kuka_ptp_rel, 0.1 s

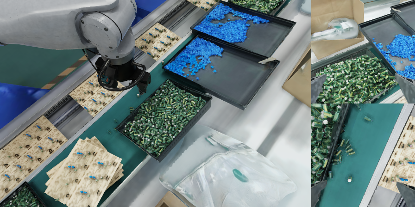R joints -44 -43 26 -101 152 -28 -86, 378 -176 69, 1 0 -100, -94 -34 -1, 82. L joints 153 -23 -138 -83 -53 4 -51, 355 498 185, 71 -41 -57, -50 -87 0, 83. Camera 660 -370 622, -30 34 -89, 75 67 0

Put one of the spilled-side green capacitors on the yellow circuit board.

R: PTP_REL {A1 0.00, A2 0.04, A3 0.02, A4 -0.08, A5 0.07, A6 0.06, A7 0.02}
R: GRIP(78.7)
